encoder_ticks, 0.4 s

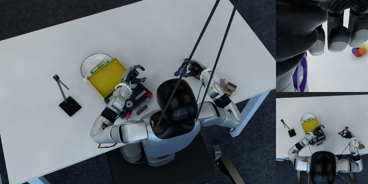R joints 8 -48 -5 -36 -6 44 28, 292 -184 134, 31 87 -40, 95 -32 4, 43, tips -38 67 132, -37 123 131, -32 75 77, -47 78 73, -57 80 60. L joints -21 39 -38 -20 -13 25 1, 316 0 152, -3 -96 -27, 98 -8 16, 34, tips 12 73 133, 10 121 131, 14 82 77, 29 84 75, 42 84 66. Camera -418 243 1305, 49 -14 -86, -28 -96 0
2144,1499,1995,1639,1978,2551,2368,43,-38,67,132,-37,123,131,-32,75,77,-47,78,73,-57,80,60,1806,2496,1614,1823,1898,2330,2065,34,12,73,133,10,121,131,14,82,77,29,84,75,42,84,66

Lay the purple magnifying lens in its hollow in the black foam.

2103,1610,2063,1717,2005,2345,2328,0,-38,67,132,-37,123,131,-32,75,77,-47,78,73,-57,80,60,1806,2496,1614,1823,1898,2330,2065,33,12,72,133,10,121,131,14,82,77,29,84,75,42,84,66
